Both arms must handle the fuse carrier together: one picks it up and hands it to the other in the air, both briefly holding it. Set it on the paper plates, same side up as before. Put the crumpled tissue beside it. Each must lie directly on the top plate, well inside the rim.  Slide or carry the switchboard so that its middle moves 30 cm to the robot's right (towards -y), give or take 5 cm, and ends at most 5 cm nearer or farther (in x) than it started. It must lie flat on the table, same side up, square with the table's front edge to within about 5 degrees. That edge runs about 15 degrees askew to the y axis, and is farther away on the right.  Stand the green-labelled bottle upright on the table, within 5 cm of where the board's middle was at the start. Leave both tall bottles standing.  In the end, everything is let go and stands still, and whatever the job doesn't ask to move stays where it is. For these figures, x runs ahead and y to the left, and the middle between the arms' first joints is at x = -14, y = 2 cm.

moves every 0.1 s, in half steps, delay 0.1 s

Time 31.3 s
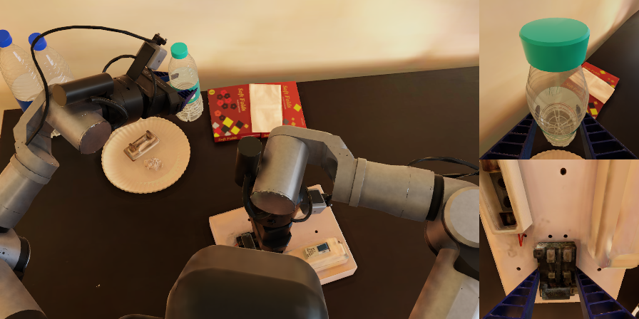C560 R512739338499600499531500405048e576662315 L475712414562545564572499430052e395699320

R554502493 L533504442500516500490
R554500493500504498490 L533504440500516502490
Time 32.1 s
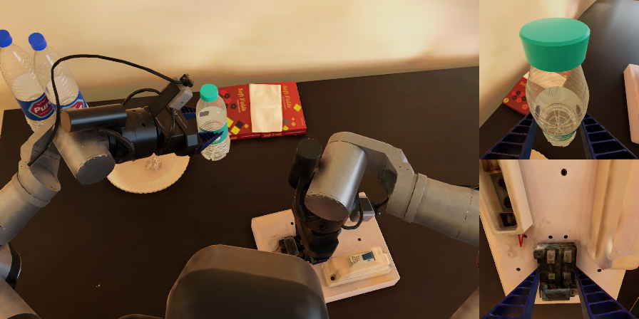C560 R533739335499600499525499403048e593662304 L490713389576545547552500415052e391702316

R552500493 L535504440500518500490
R552500493500504498490 L535504442500518502490
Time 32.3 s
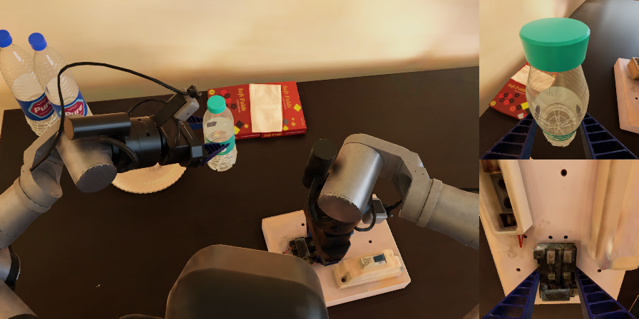C560 R538739335500600499524499403048e596662301 L493713383579545542547500412052e391702316

R554500493500506500490 L535506442500516500490
R551500491 L537506439500516500490
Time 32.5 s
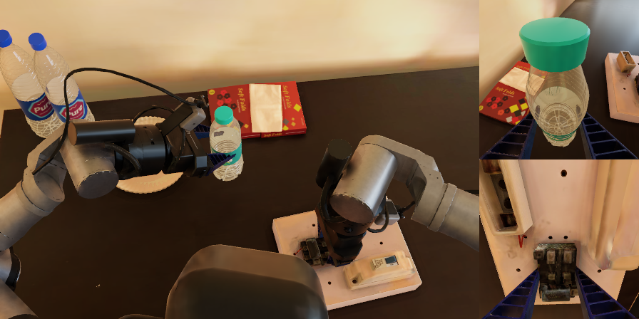C560 R543740334500600499522499403048e599662297 L497713377581545537542500409052e391703316

R550500492500504500490 L536506438500518500490
R550500492500506498490 L536506438500518500490
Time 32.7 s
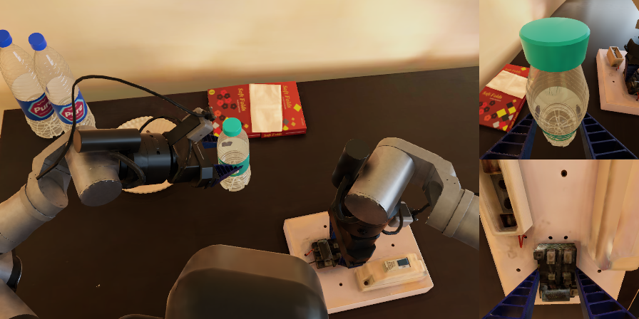C560 R549740334499600499521499402048e602662293 L501713371583545532536500407052e392703316

R551500491 L537506439500518500490
R551500491500504500490 L537506439498518500490
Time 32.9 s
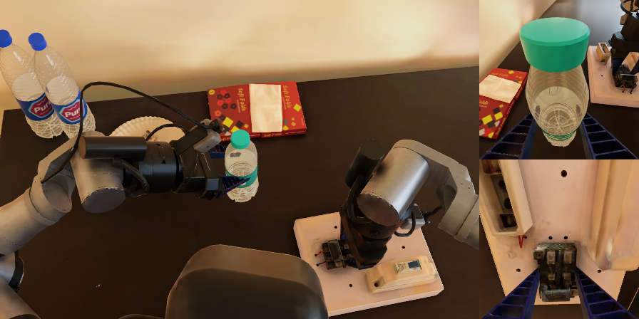C560 R554739333500600499520499402048e604661290 L504714365585545527530500405052e393704316

R552500493 L537504439498518500490
R550500494500506500490 L536504438500518500490
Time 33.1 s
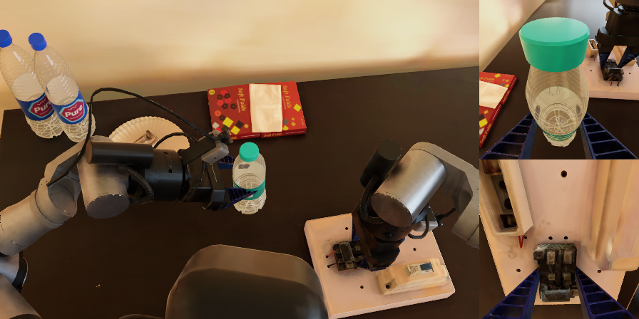C560 R559740332500600499519499402048e606661286 L508714359587545521524499403052e394705317

R550500494500506498490 L536504438500518500490
R552500493500506498490 L537504439500518502490
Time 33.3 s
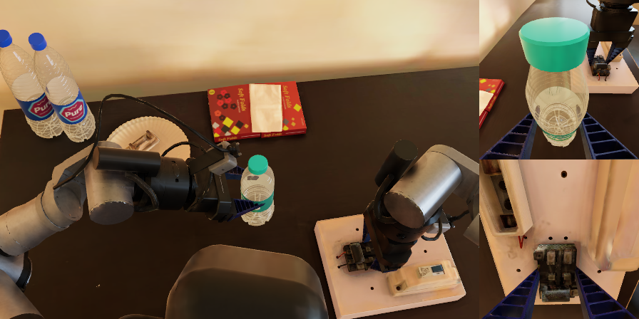C560 R564740332500600499517500401048e608660282 L512715352588545515518500402052e396706318

R552500493 L537508439500516502490
R552500493500506500490e515504468 L535512440500516500490
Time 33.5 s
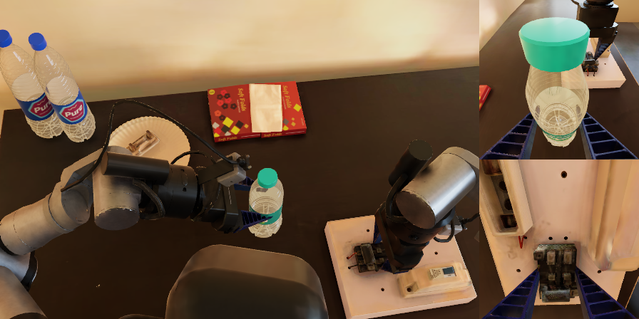C560 R569740331500600499516499401048e609660279 L516715346588546511512500401052e398707319

R552498493e513504468 L524534457500512500490
R554498495500506500490 L513554478500508500490
